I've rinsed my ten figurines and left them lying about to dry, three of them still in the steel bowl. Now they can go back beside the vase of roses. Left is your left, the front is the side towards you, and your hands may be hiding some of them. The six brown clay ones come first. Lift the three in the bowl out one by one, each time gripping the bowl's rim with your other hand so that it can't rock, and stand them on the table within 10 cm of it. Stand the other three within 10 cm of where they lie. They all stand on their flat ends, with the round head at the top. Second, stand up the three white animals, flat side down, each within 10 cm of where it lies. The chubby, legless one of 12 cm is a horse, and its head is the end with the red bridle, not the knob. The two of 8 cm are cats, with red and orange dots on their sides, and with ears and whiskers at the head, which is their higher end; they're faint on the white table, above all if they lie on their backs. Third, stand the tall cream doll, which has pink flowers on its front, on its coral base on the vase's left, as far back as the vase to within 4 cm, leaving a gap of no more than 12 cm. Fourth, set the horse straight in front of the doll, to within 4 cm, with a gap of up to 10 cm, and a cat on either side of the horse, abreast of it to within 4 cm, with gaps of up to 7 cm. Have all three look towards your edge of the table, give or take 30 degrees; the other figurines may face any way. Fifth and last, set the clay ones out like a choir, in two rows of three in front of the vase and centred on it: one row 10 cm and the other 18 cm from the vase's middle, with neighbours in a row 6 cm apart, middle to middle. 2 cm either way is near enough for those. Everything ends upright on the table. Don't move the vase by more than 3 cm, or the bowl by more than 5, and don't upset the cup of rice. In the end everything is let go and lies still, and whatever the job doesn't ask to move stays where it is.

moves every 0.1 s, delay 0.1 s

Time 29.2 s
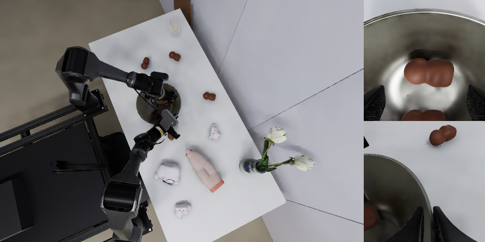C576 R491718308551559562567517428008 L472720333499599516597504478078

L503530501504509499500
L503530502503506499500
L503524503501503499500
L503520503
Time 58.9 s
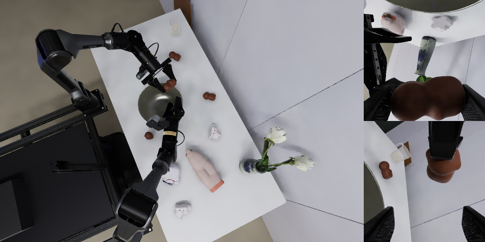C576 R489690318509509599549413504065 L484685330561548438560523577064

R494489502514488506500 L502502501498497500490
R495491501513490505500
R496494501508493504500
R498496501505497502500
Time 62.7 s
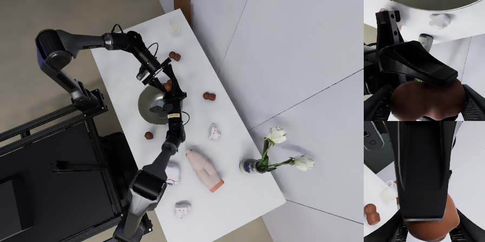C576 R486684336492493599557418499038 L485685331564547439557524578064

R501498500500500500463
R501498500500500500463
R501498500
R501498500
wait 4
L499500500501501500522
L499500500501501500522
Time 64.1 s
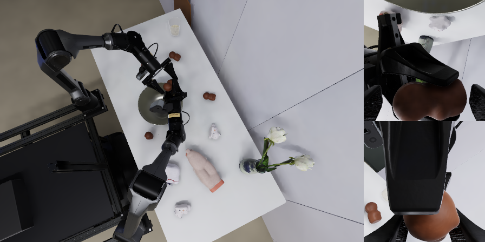C576 R487684337492494599557418500038 L485685331563548439558524578084

R499497499
R499498499 L494493511501498500500
R499498499 L487488523502497499500
R496502489497502506490 L483486532505498498500
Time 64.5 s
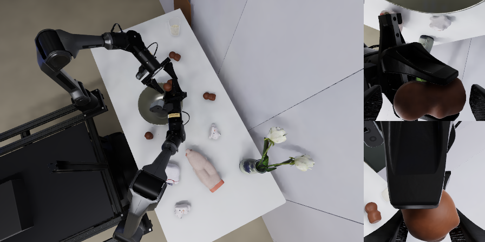C576 R486684337492494599557418499038 L484684332563548439557524578084

R494506479492505512490 L482487534508499498500
R493512470488508516490 L489496528514504496500
R491516468486509518490 L496504522518509494500
R489521467486509518490 L502510517521512493500
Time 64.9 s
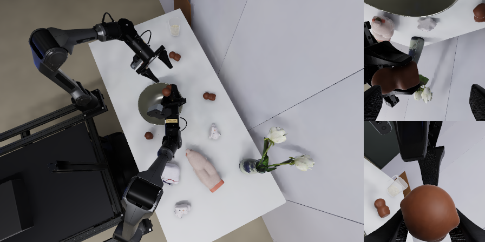C576 R485684329498500600566425501038 L479681343565551444558514580084

R488523466486508518490 L505514515521514493500
R489524465486508518490 L506518515521514494477
R489525465487508517490 L507519515521515493477
R489526465487509516490 L509520515521515493488
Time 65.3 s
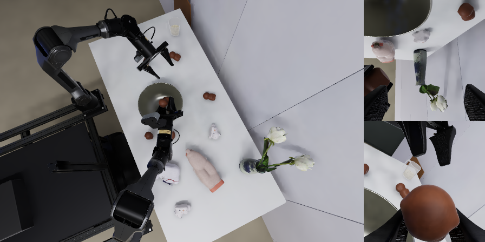C576 R482689317506514599579439503038 L480684348561558446571492570068

R488527466488509516490 L511520515521514493500
R488528466488509516490 L513520514521514493500
R489528465488509516490 L514519512521515492500
R489529465488510516490 L516519510521516492500
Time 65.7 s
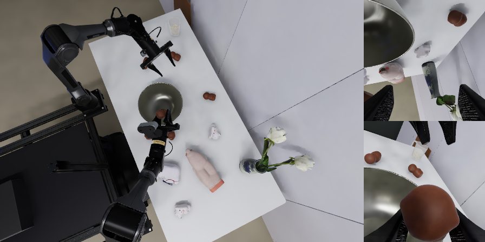C576 R478695306513526596589454501038 L483690352557564448580472553061

R489530465488510516490 L517519509521516492500
R490532466489510516490 L518518508520516491500
R491533467489511516490 L519518507520516491500
R492535469488511516490 L520517506520516491500
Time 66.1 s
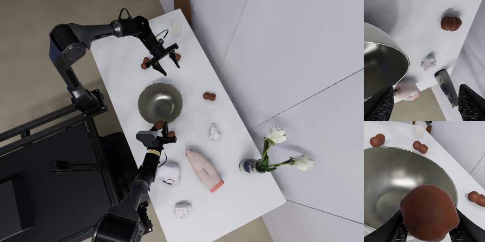C576 R475703295519539590595470493038 L488695355554569451584455530061

R492537470488512516490 L521517505520516491500
R494541474488512517490 L523517503520516490500
R494543478488513517490 L523517502520516490500
R495547482488513517490 L524516501520517490500
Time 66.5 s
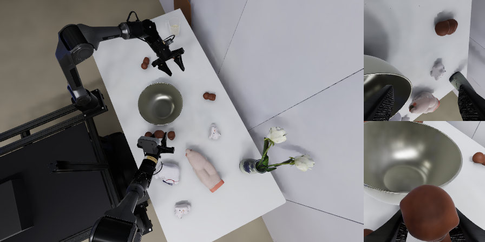C576 R474710287523549584597483483038 L493698355552572454583445508061

R494552484486513517490 L525516500520517490500
R495554486488511514490 L525516499520517490500
R495552489490508510490 L524516498520516490500
R496541493494503506490 L522516497520516491500
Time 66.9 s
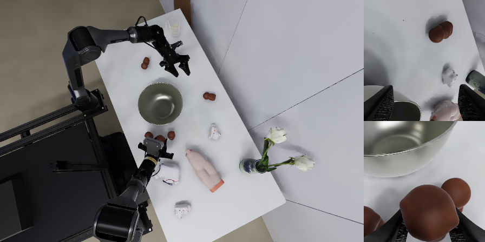C576 R474725282526563573595499467038 L501704354552575458574436477061

R497530497497501502490 L521516497521516491500
R497517500499499500519 L520515497521517491500
R497511500499499500519 L520515497521517491500
R496497496498499500517 L519515497521517492500
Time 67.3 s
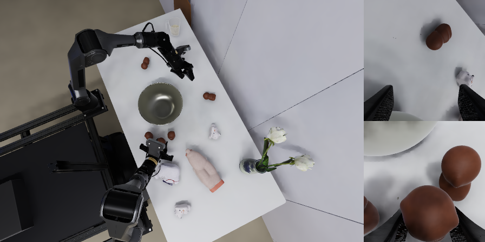C576 R474732281527565571593501464046 L507708352551578463561437452061

R494486491497499499500 L519515496521517492500
R492476485497498500500 L517513496520516493500
R489472479495498500500 L516512496519516493500
R489481479494497501500 L514509498515512494500
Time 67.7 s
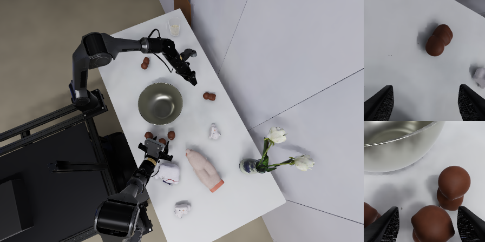C576 R474724280528562573593502463056 L511712350551580469544445430061

R490495485494497501500 L514509497516512494500
R493506489494497501500 L515510496517514493500
R494510492494497500500 L516511495520516493500
R494510493495497500500 L517511494521517493500
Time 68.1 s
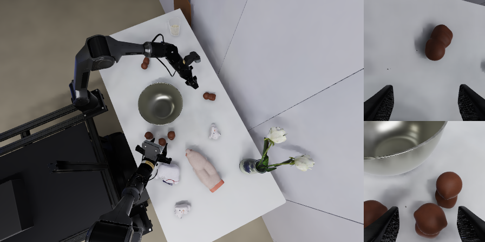C576 R473718278527563573593502463056 L514715348551582473529454416061

R494510493495498500500 L517510494521517493500
R495510493495498500500 L517510494521518492500
R495509495496498500500 L516509494520518492500
R497506496497499500500 L516508493520518492500
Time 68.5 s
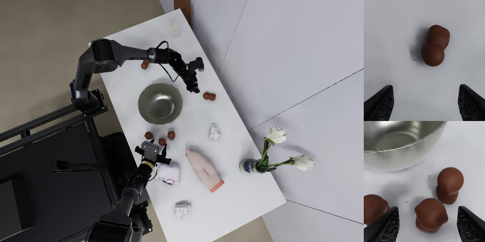C576 R472719277526565572593501465056 L518719345551583479508471405061

R498504498 L513505495514512494500
R499503499 L512504495514511495500
R500502500 L512503496513510495500
L512503496513511494500
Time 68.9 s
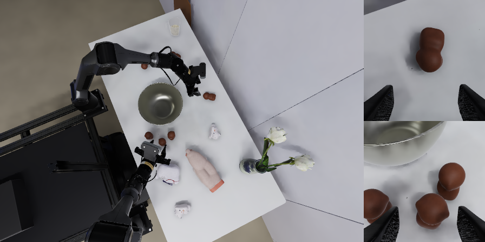C576 R471720276526566571594501465056 L521721343552584483491486401061

L510502497510507495500
L510502497509507495500
L510502496510507495500
L511503495511509495500
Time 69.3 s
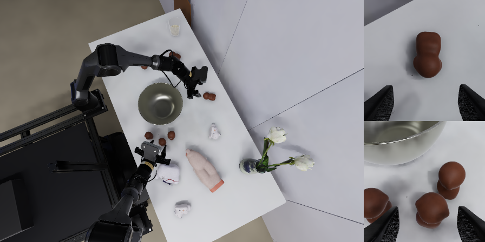C576 R471720276526566570594500465056 L522722342554583486481495402061

L510503495511509495500
L509501496508506496500
L507500499505503497500
L506499500503501498500
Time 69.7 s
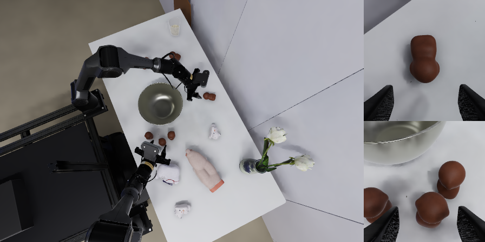C576 R471721276526566570594500465056 L524723340555583488472504404061

L506499500502500498500
L505499500
L504500499
L504500499
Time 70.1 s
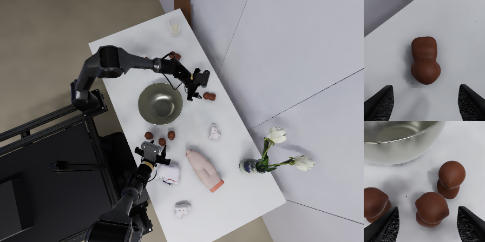C576 R471721276526566570594500465056 L524723340555583488472505404061

L503499500
hold
hold
hold
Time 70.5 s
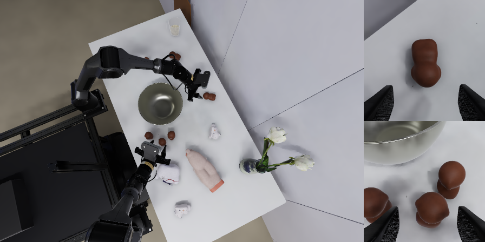C576 R471721276526566570594500465056 L525723340556582489471507404061

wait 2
L505510498500497498504
L511520496501495495500
L514526495500495496500
L514528495500496498500
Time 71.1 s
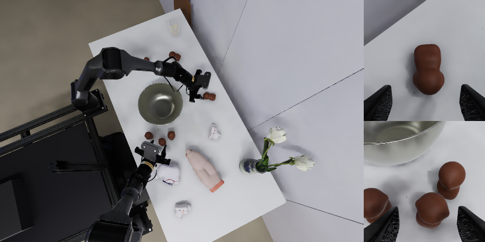C576 R471721276526566570594500465056 L528725340559580492475508404065

L511523497
L512516499
L509509500
L506507500
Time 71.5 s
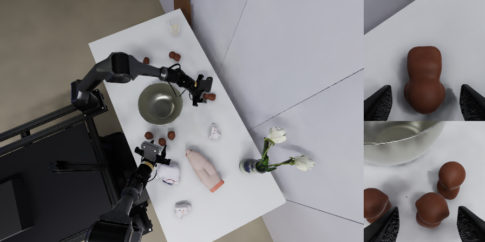C576 R471721276526566570594500465056 L531733339560580493477509403065

L503504500500500500490
L501502499500500500490
L501500499500500500494
L500500500
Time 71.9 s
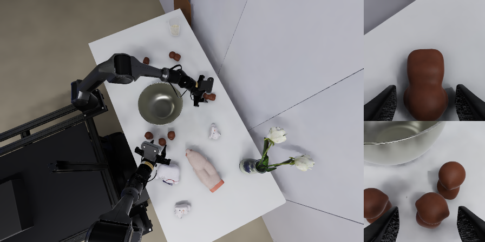C576 R471721276526566570594500465056 L532735339560580493477509403056

hold
hold
L500501500500500500460
L500500500500500500460
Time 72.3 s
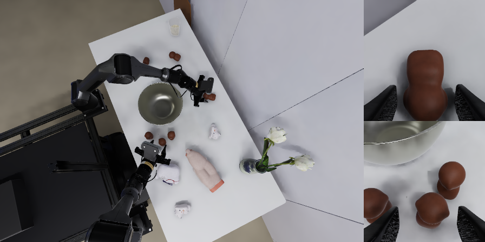C576 R471721276526566570594500465056 L533735338560580493477509403048

L500500500500501500460
L500500500500500500461
L500500500500500500462
L500500500499500500462
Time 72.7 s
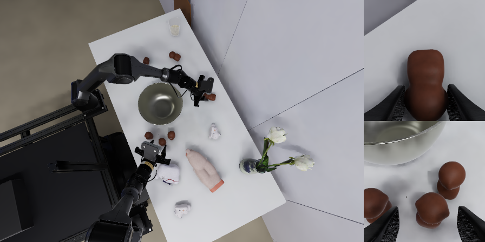C576 R471721276526566570594500465056 L533735338560580493477509403039

L499485500
L499470500
L499472500
L501476501
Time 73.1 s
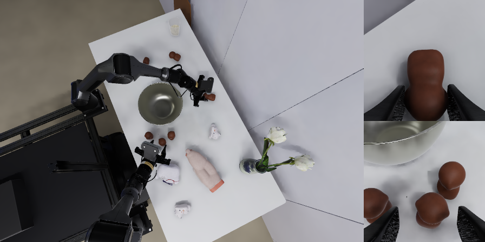C576 R471721276526566570594500465056 L532733338559580493477508403039

L502483501
L501489501
L500490501
L501489501
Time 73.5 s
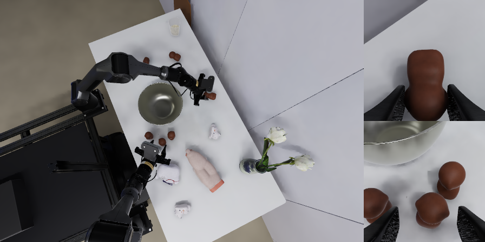C576 R471721276526566570594500465056 L532730338559580493477508403039

L501491501
L501493501
L500497501
hold
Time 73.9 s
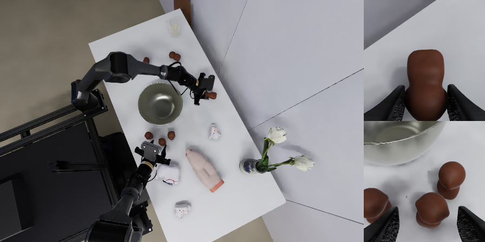C576 R471721276526566570594500465056 L533728338560580493477508403039

hold
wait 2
L503498497505506500490
L507496493510512500490
L510494491514517500490
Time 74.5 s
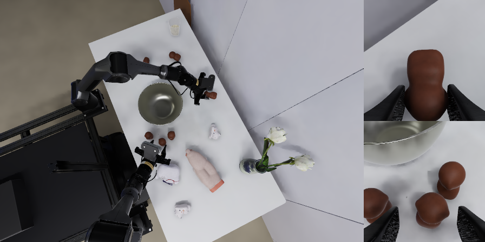C576 R471721276526566570594500465056 L533727338560580493475510404039

L510497488516519501490
L508502486516519502490
L506505486516519503490
L505505488517519503490
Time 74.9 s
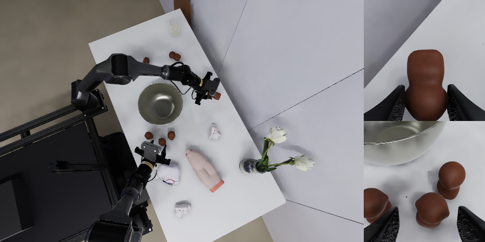C576 R471721276526566570594500465056 L537722336560580494458526413039

L505505489518519504490
L504504490518518504490
L503504490518518504490
L502504491518517504490
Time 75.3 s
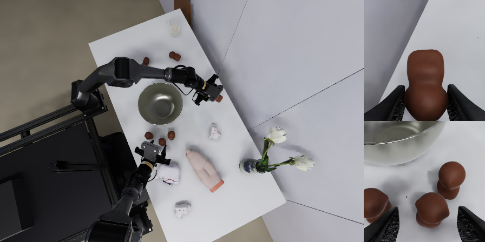C576 R471721276526566570594500465056 L539721334558582498442540429039

L502505492519517504490
L502505493519516504490
L501505494519516505490
L500505494519516505490
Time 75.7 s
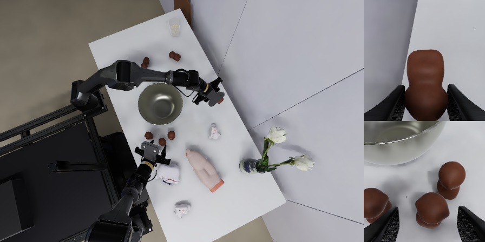C576 R471721276526566570594500465056 L540719332556583504430550450039

L498504494519516506490
L497504494520515506490
L496505495520515507490
L496506495520515507490
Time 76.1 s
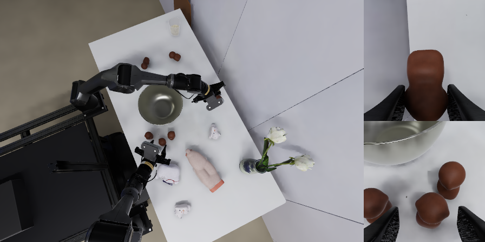C576 R471721276526566570594500465056 L540718332554584511422554470039

L495506495520514508490
L495507496520514508490
L495507496520514508490
L495508496520514509490
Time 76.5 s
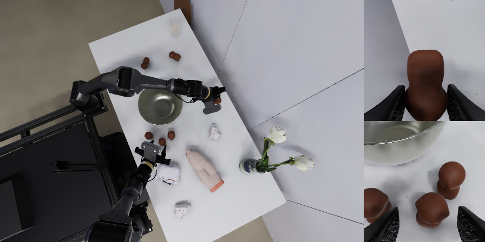C576 R471721276526566570594500465056 L538717331551583522415553497039

L495509496521513509490
L494509496521513509490
L494510496521513509490
L495511496521513509490
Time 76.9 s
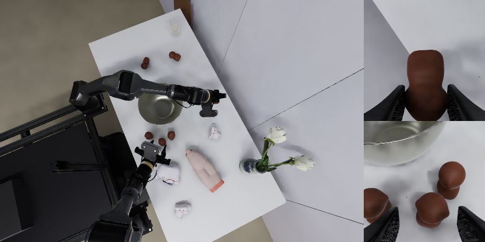C576 R471721276526566570594500465056 L537717331549581533413545519039

L495512496521513510490
L495514495521512511490
L495514495522512511490
L495512494522512510490
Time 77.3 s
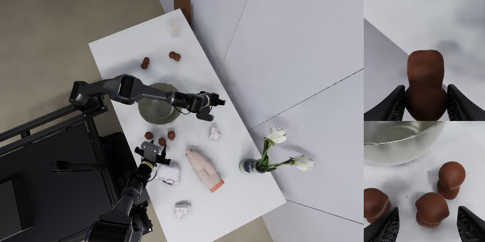C576 R471721276526566570594500465056 L536718330548577542413534536039

L496511494522512510490
L496511493522512510490
L496513494522512510490
L497519494519510508490
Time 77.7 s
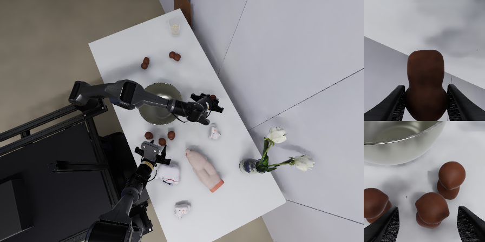C576 R471721276526566570594500465056 L535719329548570553418515555039

L497526495516508507490
L496530497510505506490
L496531498506503505490
L497523498503501503520
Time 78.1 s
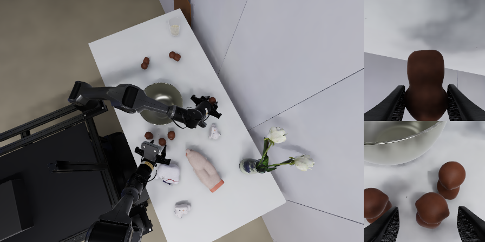C576 R471721276526566570594500465056 L535724328549564559422502562039

L498516498502501503520
L498512497502501502517
L499511497502502502500
L499511496502502502500
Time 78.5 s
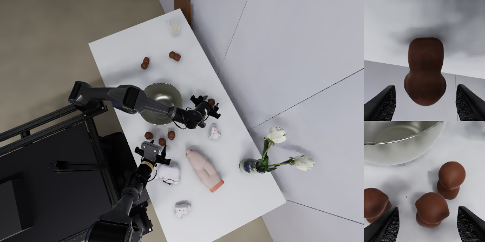C576 R471721276526566570594500465056 L534726328548564560422501562057

L499511496501502502500
L498510497
L496499495
L494487493
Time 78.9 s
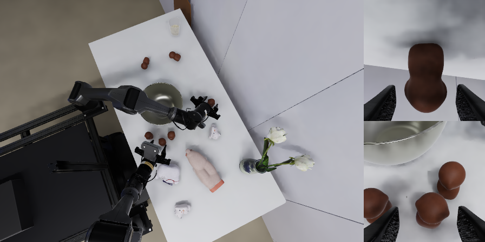C576 R471721276526566570594500465056 L534728328548564560422500563057

L491472491
L490458488
L491465492
L493479497
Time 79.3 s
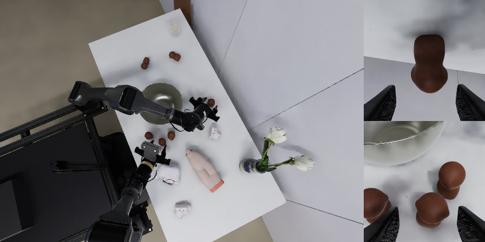C576 R471721276526566570594500465056 L533721324550564559423500564057

L495492501
L495497503
L495497503
L496496503
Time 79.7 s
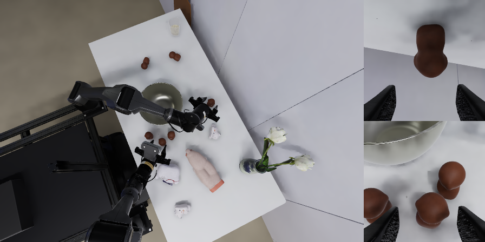C576 R471721276526566570594500465056 L532718323549564559423500564057

L498496502
L500497501
L500498501
hold
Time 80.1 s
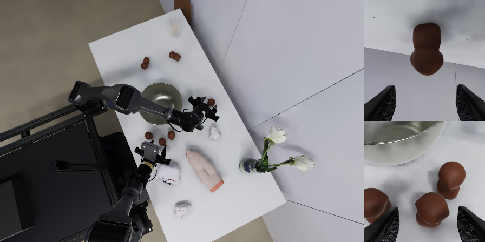C576 R471721276526566570594500465056 L531717324548564559423499564057

hold
L499498515495494499500
L497496529490489499500
L494494540485484498500
L493491547483482497500
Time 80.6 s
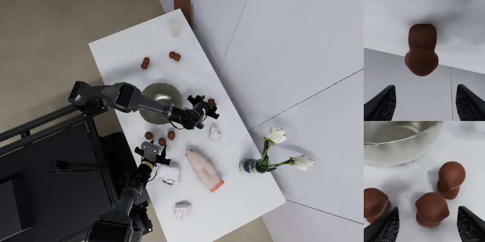C576 R471721276526566570594500465056 L530717327545568558419503559057

L491491547483481496500
L491491543482482496500
L490492541482482496500
L488492540482482496500
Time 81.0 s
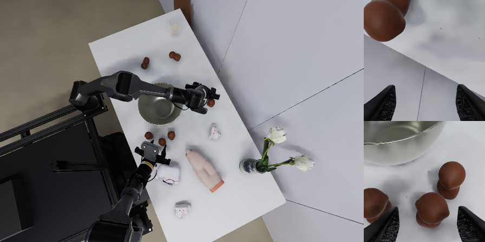C576 R471721276526566570594500465056 L527715343535578553409514539057

L486492541482482495500
L485492541482482495500
L483494540482482495500
L481497538482482496500
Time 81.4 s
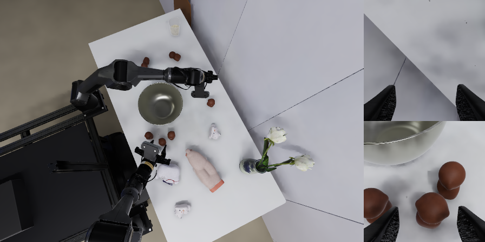C576 R471721276526566570594500465056 L523712356528586543404524515057

L478500536482482497500
L476502535482482498500
L474505533482482499500
L472508532483483499500
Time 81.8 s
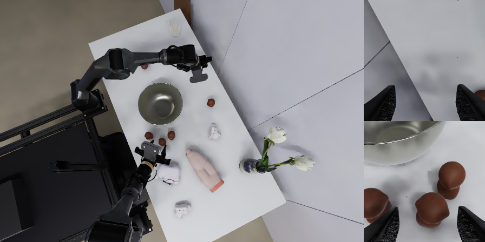C576 R471721276526566570594500465056 L516710369523592531404527490057

L470511530482483499500
L470513529482483499500
L471513528482483498500
L471514527482482498500
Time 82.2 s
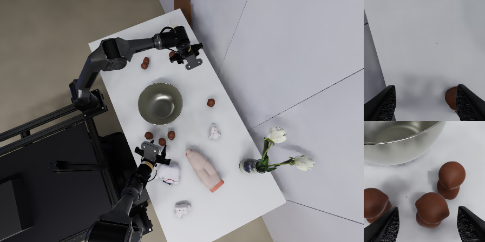C576 R471721276526566570594500465056 L506713379518597517409523466057

L472513526482482497500
L473513525482481496500
L474512524482481495500
L476511523482481494500
